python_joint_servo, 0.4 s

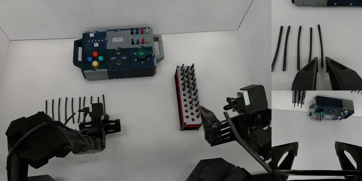R joints 31 -72 46 -17 63 21, 168 -247 386, 79 22 -57, -23 97 6, 71. L joints -53 29 51 -61 -42 12, 301 83 30, 74 -3 -67, -4 -100 0, 13. Camera -31 -39 931, 43 -2 -90, -9 -100 -2
right.servo_j([0.544, -1.263, 0.811, -0.291, 1.102, 0.358])
right.gripper.move(0.071)
left.servo_j([-0.929, 0.498, 0.884, -1.066, -0.730, 0.202])
left.gripper.move(0.013)

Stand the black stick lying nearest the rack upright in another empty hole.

left.servo_j([-0.934, 0.511, 0.880, -1.060, -0.739, 0.197])
left.gripper.move(0.014)
